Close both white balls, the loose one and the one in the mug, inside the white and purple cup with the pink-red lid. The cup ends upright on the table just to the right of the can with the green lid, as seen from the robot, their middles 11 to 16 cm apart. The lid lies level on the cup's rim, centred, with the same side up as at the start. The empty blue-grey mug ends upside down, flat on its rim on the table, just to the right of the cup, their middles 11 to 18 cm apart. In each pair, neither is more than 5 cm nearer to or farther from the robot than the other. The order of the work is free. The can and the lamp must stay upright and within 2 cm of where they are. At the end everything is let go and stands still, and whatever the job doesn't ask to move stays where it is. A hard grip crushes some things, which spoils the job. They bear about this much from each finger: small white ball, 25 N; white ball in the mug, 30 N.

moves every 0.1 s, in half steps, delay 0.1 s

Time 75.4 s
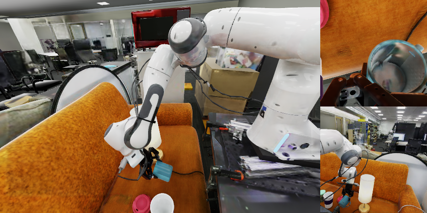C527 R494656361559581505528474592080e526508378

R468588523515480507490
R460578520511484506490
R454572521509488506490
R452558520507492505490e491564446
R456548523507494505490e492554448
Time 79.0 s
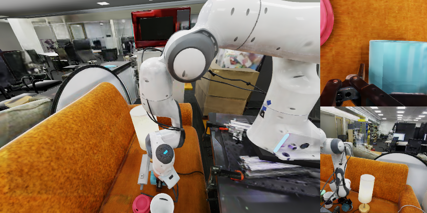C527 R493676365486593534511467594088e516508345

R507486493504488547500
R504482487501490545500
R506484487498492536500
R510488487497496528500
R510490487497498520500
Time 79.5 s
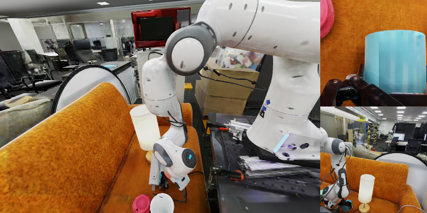C527 R492675365462585536510465593088e516507347

R510492487494502513500
R506492487494502509500
R500492488492502509500e501492506
R496492487494502509500
R498492488495502507500
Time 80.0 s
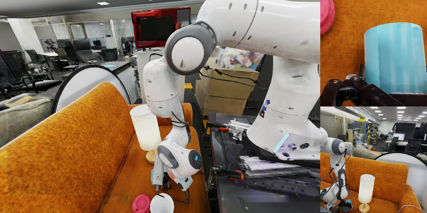C527 R493675365459584536511466593088e516507347

R500492490
R499492494
R498492500
R498492502
R498494502
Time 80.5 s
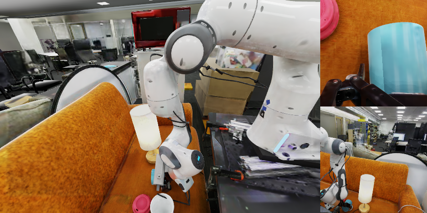C527 R493674364457583535513468594088e516506347

hold
hold
hold
hold
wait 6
R500502500500500498460
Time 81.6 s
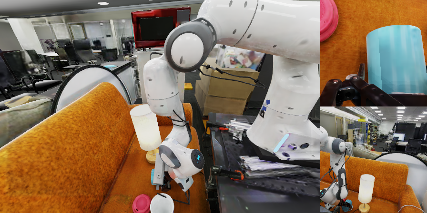C527 R493673364457583535513468594088e516505347

R500502500500500498460
R500504500500500498460
R500504500500500498460
R500504500500500498460
R500504500500500498460
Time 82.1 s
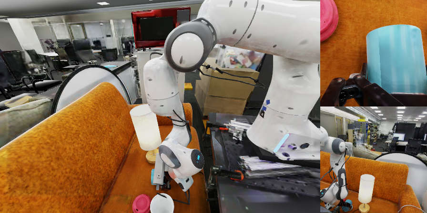C527 R493673364457583535513468594082e516505347

hold
hold
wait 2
R500488500500502498490
R502474500501504496490
R505466497502516488490
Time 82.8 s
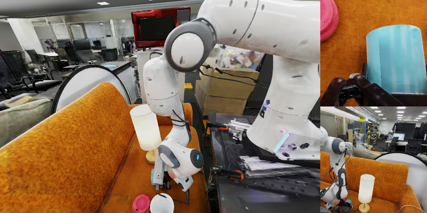C527 R493673363459584535513468594082e516504346

R505456497503524480490
R501448496504532474490
R497442495503534472490
R501442494499536471490
R507444495495536471490
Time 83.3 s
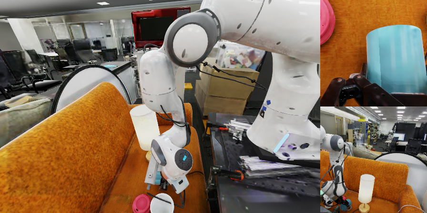C527 R495668360482590540526465590082e516500344

R517448495491536468490
R525452494487534467490
R540456492482530465490
R551456488476528462490
R562460482468524460490
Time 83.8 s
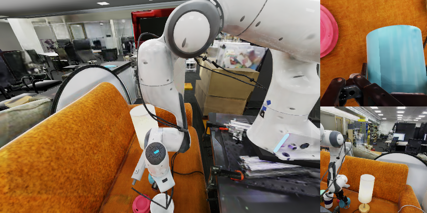C527 R495664356507594532538467586082e517495348

R566462480466522460490
R570464481464516458490
R571468475462512457490
R570476469460506457490
R569484463458502457490
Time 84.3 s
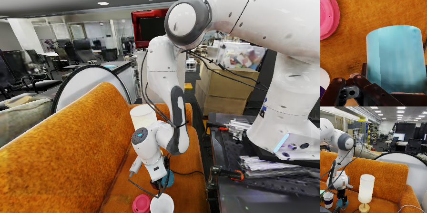C527 R502660352530595508543479588082e522494369

R567494460457498454490
R561502459457496454490
R551510462459494455490
R545514463459492453490
R540516466461492453490
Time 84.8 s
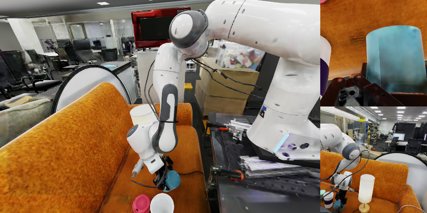C527 R510661347552585487538491592082e528503382

R533516469463492453490
R527516474469492456490
R522512479473492457490
R517510485480494462490
R514508486483494467490
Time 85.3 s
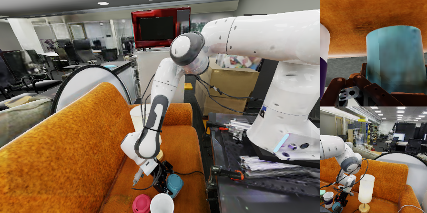C527 R513665345569569477533498594082e529518381

R510508487488496476490
R510504491491496480490
R509502493492498485490
R509506495494498489490
R507508495495498491490
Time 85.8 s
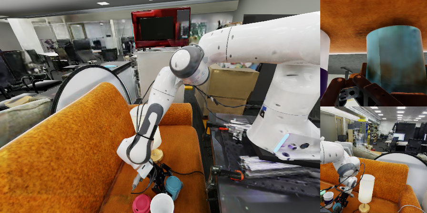C527 R512668344574563476532499595082e529526376

R509510493495498491490
R513508492495498491490
R518506491495498491490
R520504491495498491490
R520504491495498493490
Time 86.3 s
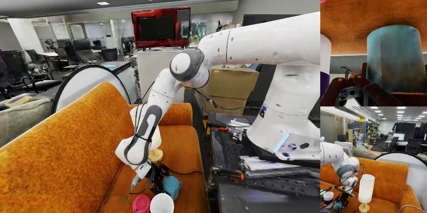C527 R510668345574563477532498595081e529529374

R520504491495498493490
R520504491493498493490
R520504491495498493490
R518504491495498495490
R513504494
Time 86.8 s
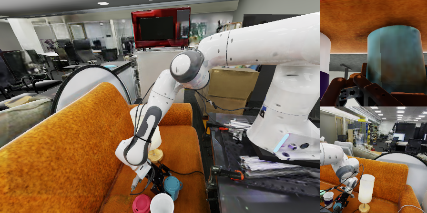C527 R512669344576560476531499595081e529530374

R509502497
R504502501
hold
hold
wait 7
R502502500500500500514
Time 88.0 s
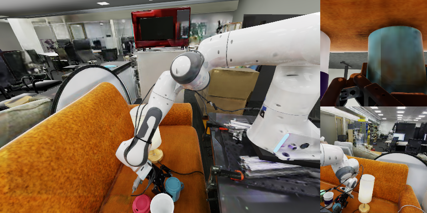C527 R512669343577560475531500595081e529531374

R502502500500500500508
R502502500500500500508
hold
R493494507
R488490510
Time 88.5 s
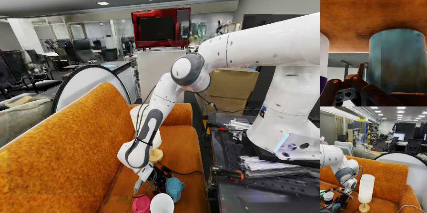C527 R514670342577559475531500595088e530532373

R490488509
R493488507
R495490505
R498490502
R502492500
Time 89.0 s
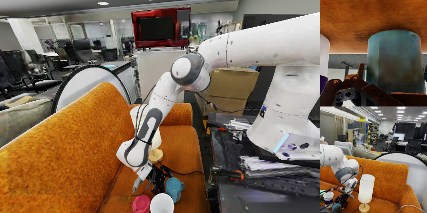C527 R512670344576560475531500595088e530532374

R496478501
R487462506
R470438511
R461418516
R452412508505500507500
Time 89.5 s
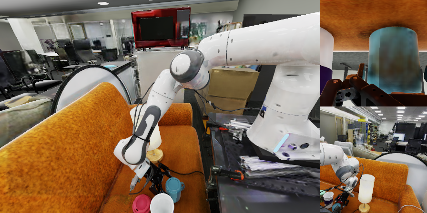C527 R508665345576561476530500595088e528527375

R448414497507500517500
R444434483512498528500
R440458472514496539500
R444494460515496543500
R447522453517496545500
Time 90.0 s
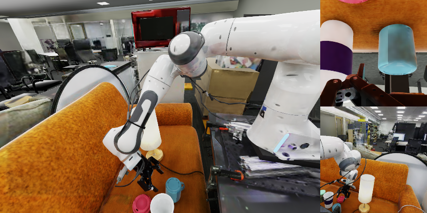C527 R493655342563575481527502596088e527515377

R469524465513498533500
R473542465513498533500
R472550471513498533500
R473552479513500531500
R479554482512500528500
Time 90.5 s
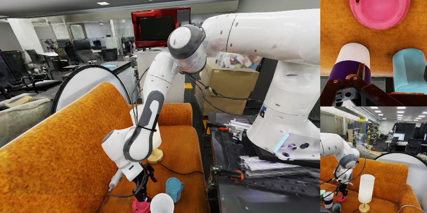C527 R486661334546588487524502597088e525512376

R482552487512500526500e483502467
R484548489510500526500e483504465
R489544492511500522500
R491534494509500518500
R492520501508502511500
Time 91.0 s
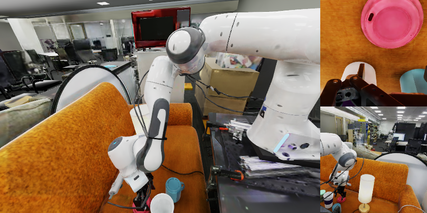C527 R484669331533594491522502598088e523513372

R491518503508502513500
R491520505508502515500
R493522503509502518500
R498522502509502518500e485492465
R498518502510502516500e484490463
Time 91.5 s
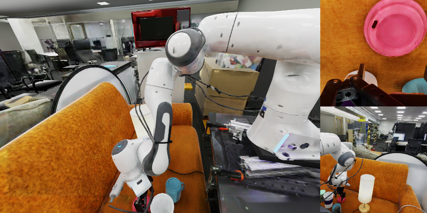C527 R482672330525597493521502598088e522513369

R499512504510502516500
R497504504508502511500
R497498506507502507500
R499496508505502505500
R498496510
